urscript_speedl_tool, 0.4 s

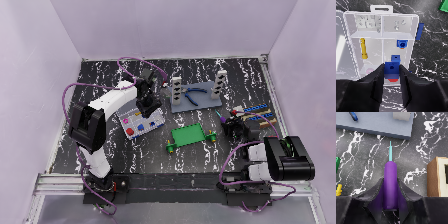R 265 907 472, -33 36 87, 93 -1 36, 22. L -119 842 493, 22 97 12, 50 0 -86, 24. Camera 939, -2 86 51, 100 2 0

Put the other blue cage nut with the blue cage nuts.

speedl(in_tool([0.000, -0.001, -0.001, 0.00, 0.00, 0.00]), a=5) # right
rq_move(223) # right
speedl(in_tool([-0.001, 0.001, 0.000, -0.01, -0.01, 0.02]), a=5) # left
rq_move(216) # left
